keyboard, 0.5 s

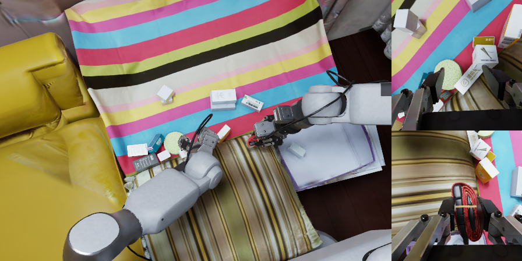R 177 1203 295, -42 91 -6, -19 -2 98, 29. L -15 1263 306, -10 89 45, 90 28 -33, 56. Camera 1363, 0 97 26, 100 0 0

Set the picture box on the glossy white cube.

R> d119 f55 s32 l4 x12 L> d37 f12 w4 k1 e2 j2 x3
